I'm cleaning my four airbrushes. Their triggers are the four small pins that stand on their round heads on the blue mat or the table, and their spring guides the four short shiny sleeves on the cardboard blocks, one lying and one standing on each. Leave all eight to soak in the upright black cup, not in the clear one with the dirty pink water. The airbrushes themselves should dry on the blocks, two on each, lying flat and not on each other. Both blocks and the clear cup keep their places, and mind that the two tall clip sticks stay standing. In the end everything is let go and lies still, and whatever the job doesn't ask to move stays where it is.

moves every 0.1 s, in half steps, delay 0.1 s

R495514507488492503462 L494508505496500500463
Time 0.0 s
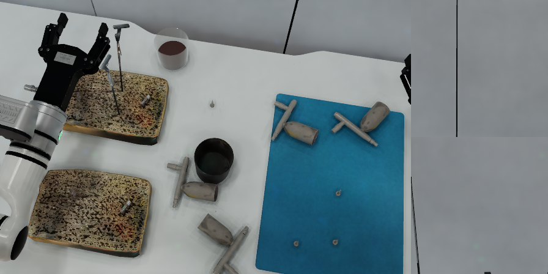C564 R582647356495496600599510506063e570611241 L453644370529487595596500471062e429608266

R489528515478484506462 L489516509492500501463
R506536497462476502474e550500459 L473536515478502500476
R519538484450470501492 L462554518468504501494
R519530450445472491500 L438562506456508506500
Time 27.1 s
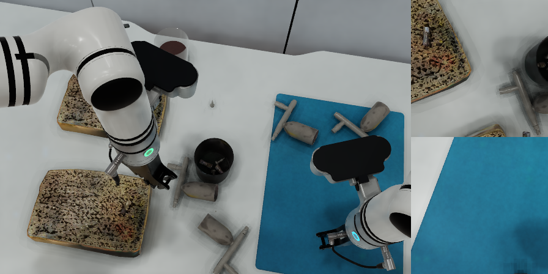C564 R550689296498599510599500517002e589584257 L481672317503600503585499447003e434569295

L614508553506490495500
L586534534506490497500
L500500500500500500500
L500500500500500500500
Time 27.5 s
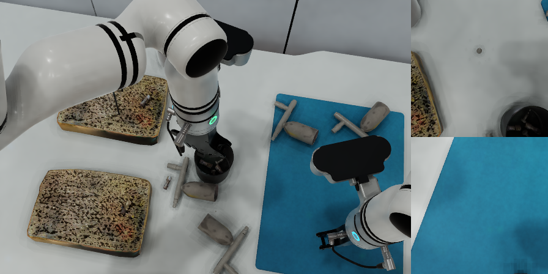C564 R550689296498599510599500517002e589584257 L498674326505600506588498453000e454572293

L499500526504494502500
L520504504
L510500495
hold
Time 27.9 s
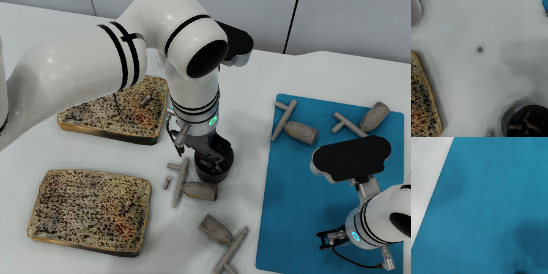C564 R550689296498599510599500517002e589584257 L497674327504600507589499454000e454572293

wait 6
L476500482494496501514
L452502464490492503514
L421520453486482505511
L411536450484476506500
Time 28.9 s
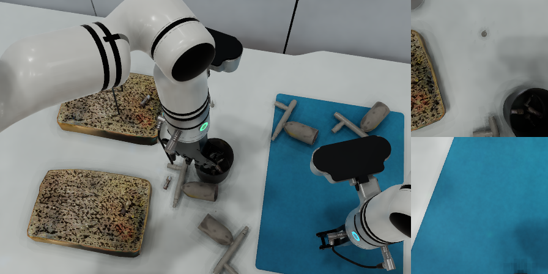C564 R550689296498599510599500517002e589584257 L493675322504600502591498458012e449572294

L426540461486482505500
L451536475490488503500
L479520486496494502500
L489508493
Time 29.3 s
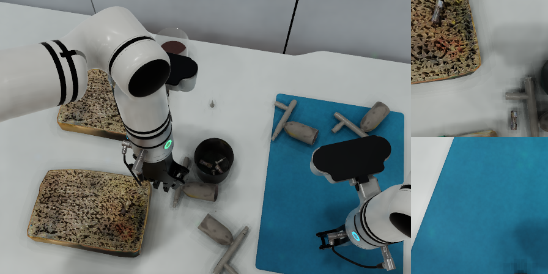C564 R550689296498599510599500517002e589584257 L481681316501600495595497469013e440576294

hold
hold
hold
L502502504
L507504507
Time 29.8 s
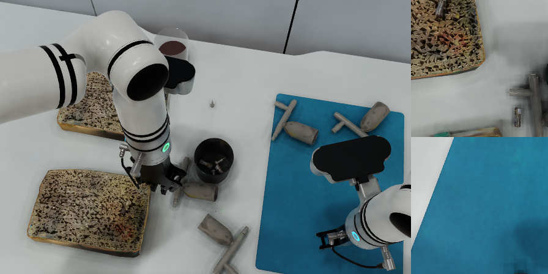C564 R550689296498599510599500517002e589584257 L480682316501600495595498469013e440576294

L509504507
L509506505
L507508507498502498500
L509508505
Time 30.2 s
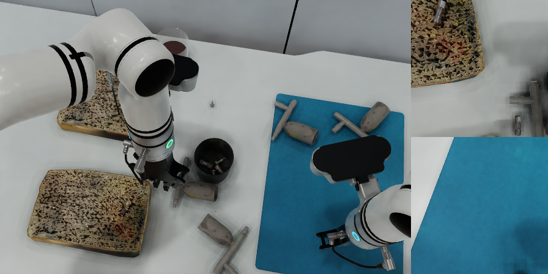C564 R550689296498599510599500517002e589584257 L481683318501600495595498468013e443577293

L507508505
L507510505
L505508506
L504508504
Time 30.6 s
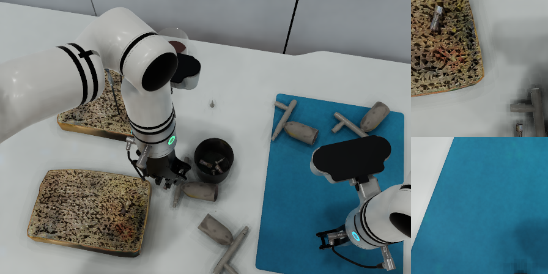C564 R550689296498599510599500517002e589584257 L482685319501600494595497468013e446578292

L503510506
L503510506
L504512502
L504514502
